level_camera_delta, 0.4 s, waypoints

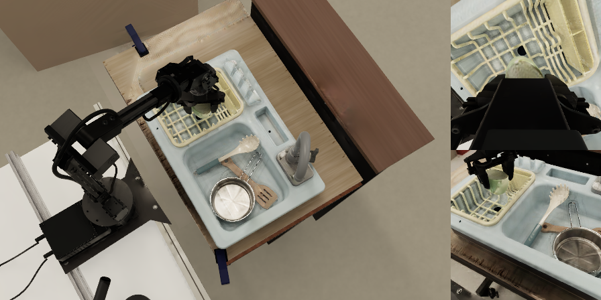R -52 904 379, -2 100 -1, 100 2 6, 43. Camera 1031, 0 96 30, 100 0 0

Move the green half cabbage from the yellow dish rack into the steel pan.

R537482400502541496484
